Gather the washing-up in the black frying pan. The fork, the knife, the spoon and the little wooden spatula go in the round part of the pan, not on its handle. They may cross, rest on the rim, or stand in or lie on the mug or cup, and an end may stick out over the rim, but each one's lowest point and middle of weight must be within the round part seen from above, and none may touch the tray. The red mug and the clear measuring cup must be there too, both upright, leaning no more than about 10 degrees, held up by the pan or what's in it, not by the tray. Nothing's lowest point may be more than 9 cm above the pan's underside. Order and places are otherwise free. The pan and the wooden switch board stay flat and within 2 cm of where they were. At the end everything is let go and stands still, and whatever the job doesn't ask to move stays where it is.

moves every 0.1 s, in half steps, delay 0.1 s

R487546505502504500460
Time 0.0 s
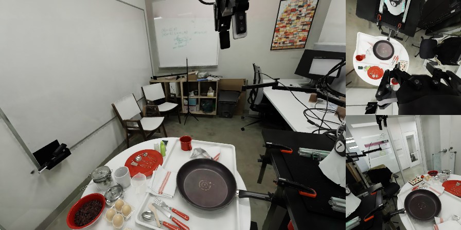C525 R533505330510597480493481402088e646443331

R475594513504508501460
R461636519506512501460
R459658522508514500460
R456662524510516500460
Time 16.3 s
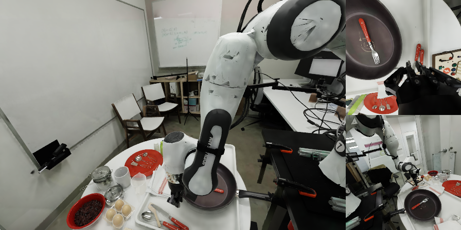C525 R494658344500600498448498415024e561501339

R455570478504518499500
R469546492504514501500
R478526496504510501500
R486510497504510501500
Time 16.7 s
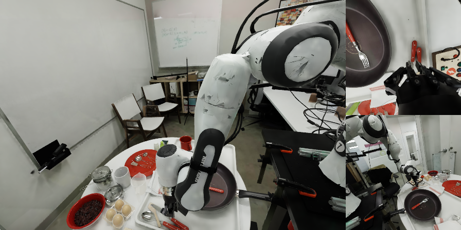C525 R490666342500600498445498417024e558510336

R491502496504508499500
R495498495504508499500
R495498493504508499500
R497500493504508499500
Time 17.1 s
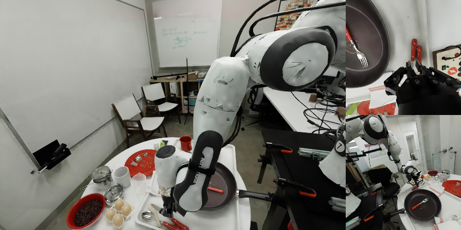C525 R489667342500600498444498417024e558511336

R497500493504508499500
R499500494504508501500
R499500494504508501500
R499500494504508501500
R499500494504508501500
R499500494504508501500
R499500494504508501500
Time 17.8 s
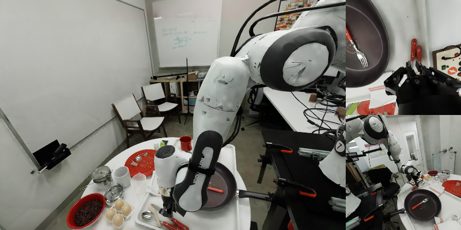C525 R489667342500600498443499418024e558511335

R499500494504506501500
R499500496
hold
hold
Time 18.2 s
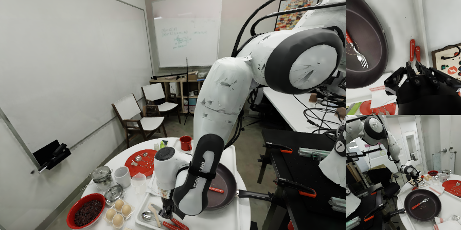C525 R488667341500600500441500419024e558511333

R501500506
R501500506
hold
hold
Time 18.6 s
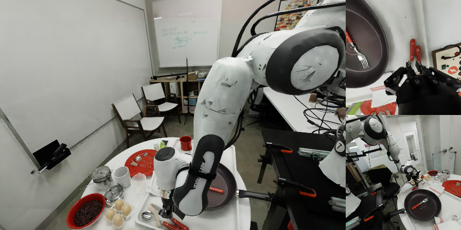C525 R488667342500600500441500419024e558511333

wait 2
R500506502
R500512502
R497518504500498500500
R495516503
R491518502
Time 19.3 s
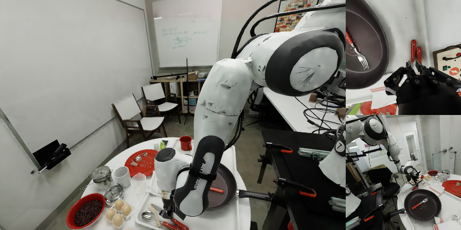C525 R489668342501600500441501419024e558512333

R491520504500496502500
R491518504
R491518504
R491518504
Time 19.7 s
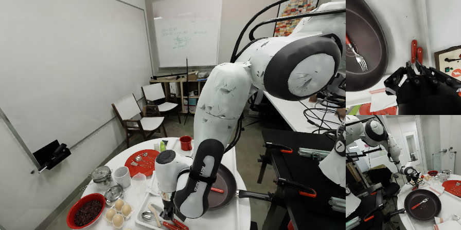C525 R490670342501600500441501419024e557515333

R489518504
R489518504
R489518504
R491518504
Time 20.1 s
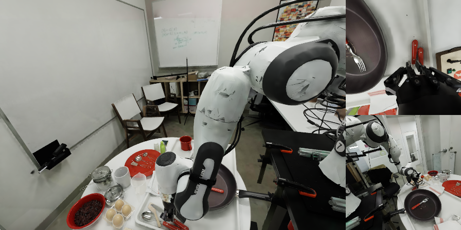C525 R489673342501600500442501419024e557517333

R491518504
R491518504
R489518504
R491520504
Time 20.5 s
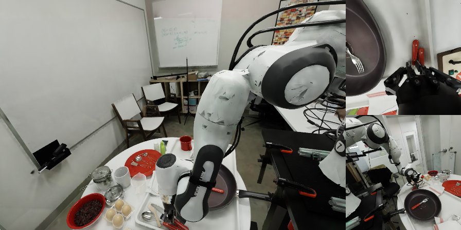C525 R489674342501600500442501419024e557519333

R493520503
R491520504
R491518504
R500500500500500500500
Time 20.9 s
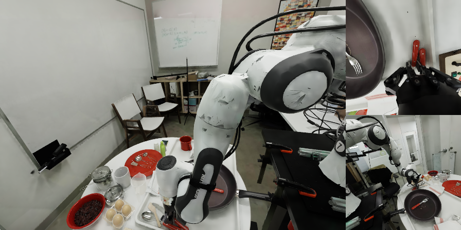C525 R490676342501600500442501419024e557520333

hold
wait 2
R500500500500500500476
R500500500500500500476
R500500500500500500479
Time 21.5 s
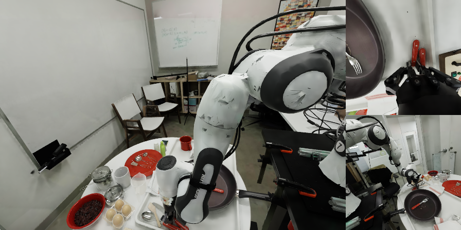C525 R489676342501600500442501419015e557520333

R500500500500500500485
R500500500500500500485
R500500500500500500485
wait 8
R500454500
R500410500
R509366504
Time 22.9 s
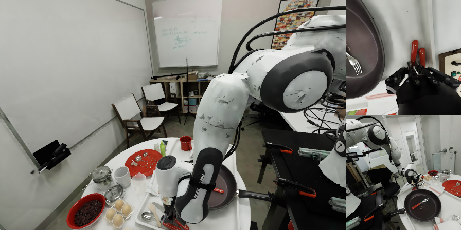C525 R488674342500600501442501419015e557517333

R525336509
R559358520499494496490
R590392531499488494490
R611428537499482494490
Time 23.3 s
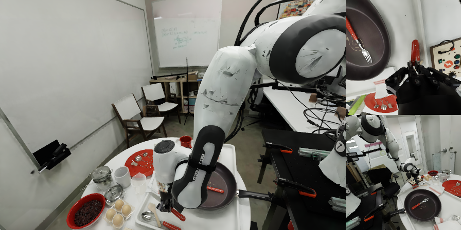C525 R489656345499600501441500419015e560503334

R615456544499480496490
R613472548498478498490
R609480547496476499490
R578480526496480499490
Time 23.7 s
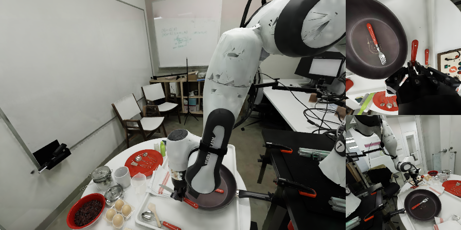C525 R504654353501600502447502415015e563495338

R573478523496480501490
R572476525496478501490
R582476529496476501490
R565476522496480501490
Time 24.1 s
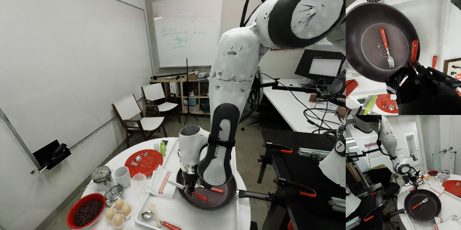C525 R515655359501600502452502412015e564492344

R568480524496480501490
R570482525496478501490
R579488531495476503490
R561486521495480503490
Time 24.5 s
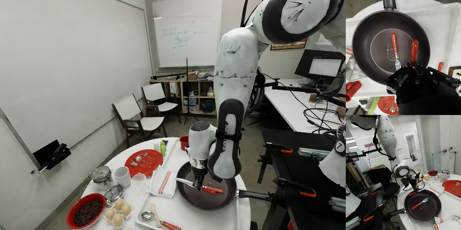C525 R525656365502600502458502409015e566491350

R550508515495484503490
R541530509495484503490
R536546505497484504490
R526544501497486504490
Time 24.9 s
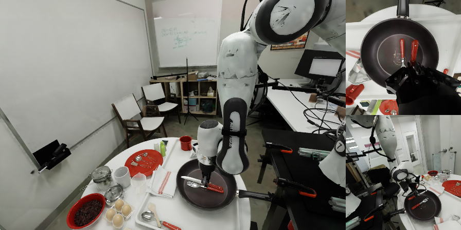C525 R532658369501600501461502408015e567492355

R515550497497488504490
R501546496495490503490
R489544496495490503490
R484540497497492504490
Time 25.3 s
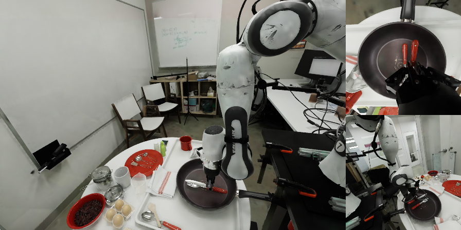C525 R537666369502600501463502407015e565499357

R482536496497492504490
R485532495497492504490
R485526495497492504490
R487524495497492504490
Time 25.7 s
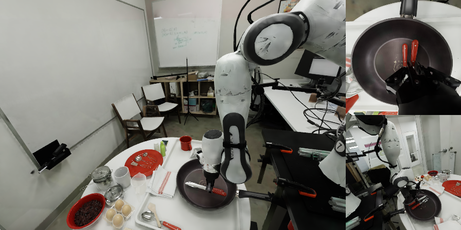C525 R536670370502600501463502407015e564503357

R487522495497492504490
R487522495497492505490
R487516495497492505490
R487510493497492504490
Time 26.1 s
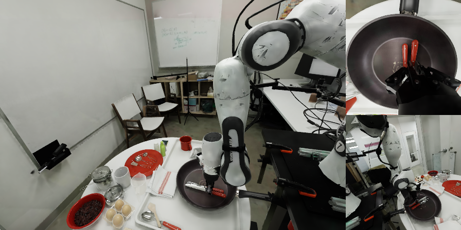C525 R536673370502600501463502407015e563506358

R487506493497492504490
R487502493497492504490
R489500494497492504490
R489500494495492503490
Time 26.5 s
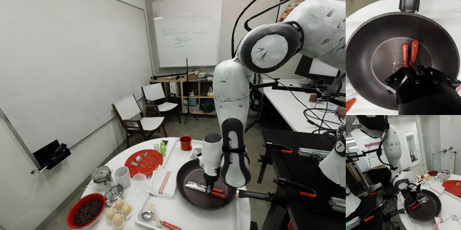C525 R536674370502600502463502407015e563507358

R489500494495492503490
R489500494495492503490
R489500494495492503490
R489500492495492503490
R493500494497494504490
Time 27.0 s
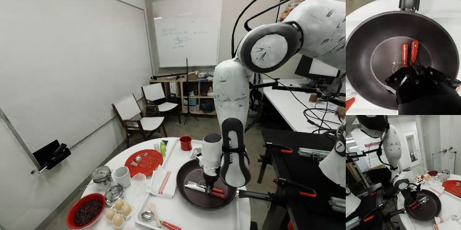C525 R535674369501600501465501406015e563507358

R496500497
hold
R496500497
R496500497
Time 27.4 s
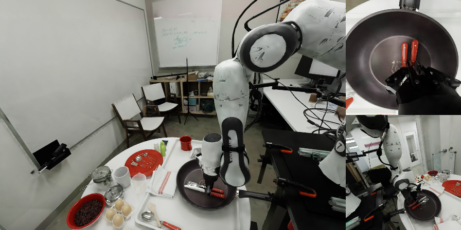C525 R535674369501600500465500406015e563507359

hold
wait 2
R498500498500498500514
R500500500500500500512
R500500500500500500512
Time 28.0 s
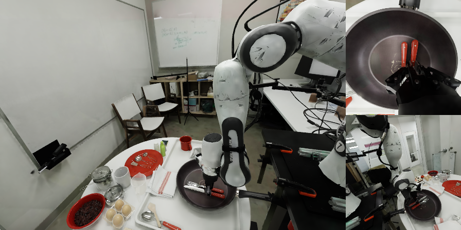C525 R535674369500600500466500406018e563507359

R500500500500500500505
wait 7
R498454500
R496408499
R471380494500508500500
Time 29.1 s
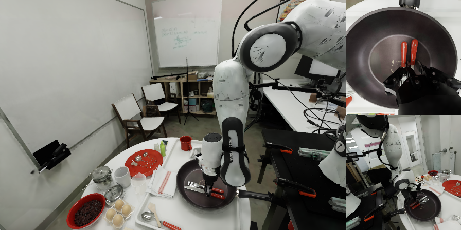C525 R533672369499600500466500406027e564504359

R451366488500518500500
R421392479502532498500
R398424471502546498500
R379458463504552499500
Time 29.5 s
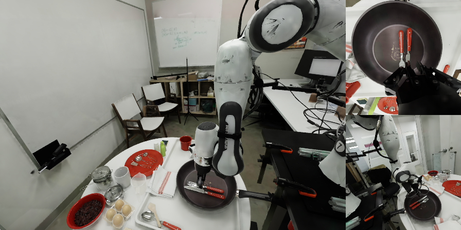C525 R521657369495600501457499410027e565495354

R365482464506554499500
R357496470508554500500
R352506477508556502500
R347512480508556502500
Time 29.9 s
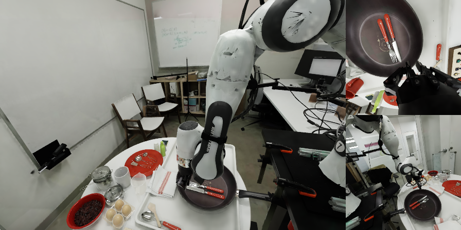C525 R503653365494600504439500421027e563495344

R345514480508556502500
R343524480509556504500
R341534477509556504500
R360556475509552504500
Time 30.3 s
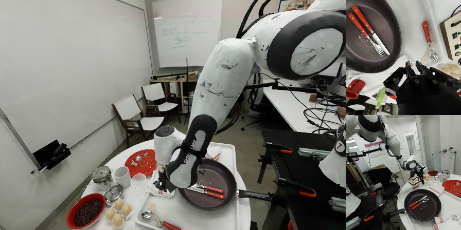C525 R481653363494599508420501440027e559506334

R377574474507548506500
R406576478507540506500
R429570479505530503500
R453546480504520503500
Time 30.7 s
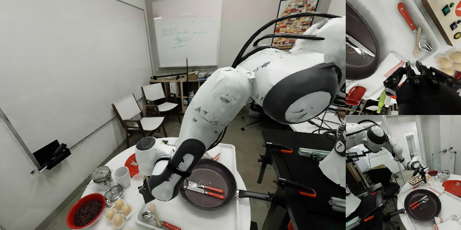C525 R466662362494599513409500458027e557523329

R466524479502512502500
R476506479500510500500
R482496478500508498500
R486492479498508498500
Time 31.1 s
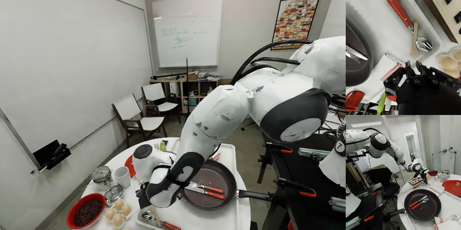C525 R462667362494599515408500462027e557532330

R490492478498506498500
R492494478498506498500
R494494478498506498500
R494496478498506498500
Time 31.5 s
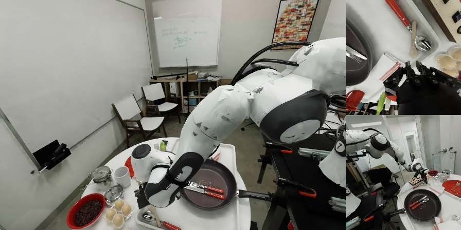C525 R462667362494599515408500462027e557533329

R496496481498506498500
R496496481500506500500
R496494481500506500500
R494494480500506500500
R494494480500506500500
R494494480500506500500
R494494480500506500500
R494494480500506500500
R496494481
R499496484
R500500492
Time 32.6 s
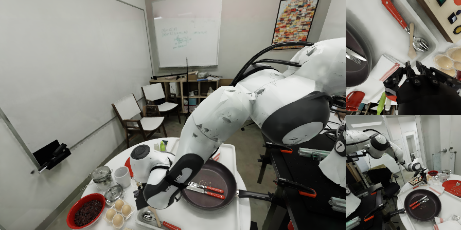C525 R461666360493599515407499464027e558533328

hold
hold
hold
hold
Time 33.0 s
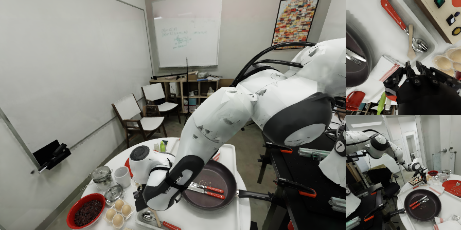C525 R461666360494599515407500464027e558533328

hold
hold
hold
hold
